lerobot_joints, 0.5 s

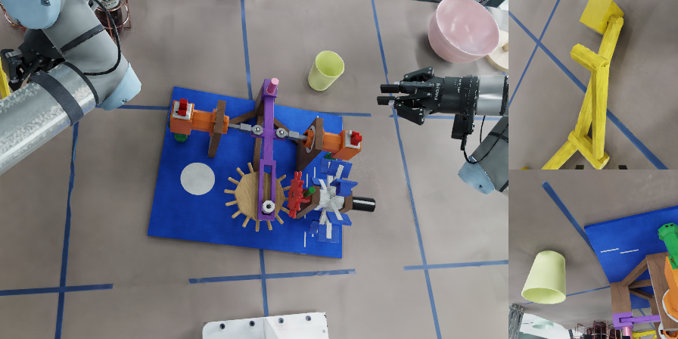R joints 49 -73 81 -3 119 -159, 553 -261 183, 33 73 -60, -90 43 2, 30. L joints -53 -132 -69 -63 -108 -67, 600 471 97, -27 54 -80, 51 -62 -60, 34. Camera 152 199 850, 32 -22 -92, -8 -98 20
{"right_j1.pos": 49.1, "right_j2.pos": -73.3, "right_j3.pos": 81.0, "right_j4.pos": -2.9, "right_j5.pos": 119.2, "right_j6.pos": -159.4, "right_grip.pos": 34, "left_j1.pos": -52.7, "left_j2.pos": -132.1, "left_j3.pos": -69.1, "left_j4.pos": -63.2, "left_j5.pos": -108.4, "left_j6.pos": -66.9, "left_grip.pos": 39}

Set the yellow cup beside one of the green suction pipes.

{"right_j1.pos": 51.3, "right_j2.pos": -57.6, "right_j3.pos": 76.2, "right_j4.pos": -42.9, "right_j5.pos": 118.2, "right_j6.pos": -162.5, "right_grip.pos": 34, "left_j1.pos": -52.7, "left_j2.pos": -132.1, "left_j3.pos": -69.1, "left_j4.pos": -63.2, "left_j5.pos": -108.4, "left_j6.pos": -66.9, "left_grip.pos": 39}
